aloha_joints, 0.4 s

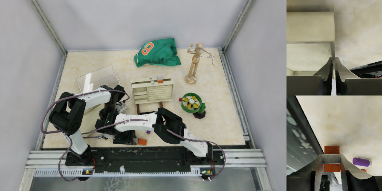R joints 78 131 106 -73 2 -5, 86 55 30, -2 -15 -99, 99 -11 0, 28. L joints -31 100 57 -59 -5 21, 190 224 21, -14 18 -97, -79 -62 1, 4. Camera -165 -23 952, 50 2 -87, 0 -100 -3
[-0.538, 1.753, 1.000, -1.023, -0.085, 0.359, 0.04, 1.360, 2.293, 1.848, -1.283, 0.036, -0.095, 0.33]

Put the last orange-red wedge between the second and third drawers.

[-0.538, 1.753, 1.000, -1.023, -0.085, 0.359, 0.00, 1.354, 2.230, 1.865, -1.368, 0.037, -0.104, 0.00]
